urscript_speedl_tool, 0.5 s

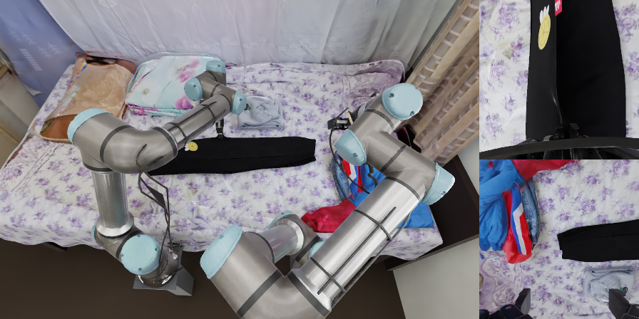R 347 649 549, 2 87 49, -100 0 4, 88. L -90 903 730, 1 96 -30, -3 30 95, 9. Camera 1071, 0 83 55, 100 1 0

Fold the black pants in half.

speedl(in_tool([0.000, 0.000, 0.000, 0.00, 0.00, 0.00]), a=5) # right
rq_move(0) # right
speedl(in_tool([0.000, 0.047, 0.017, 0.09, 0.01, 0.01]), a=5) # left
rq_move(255) # left
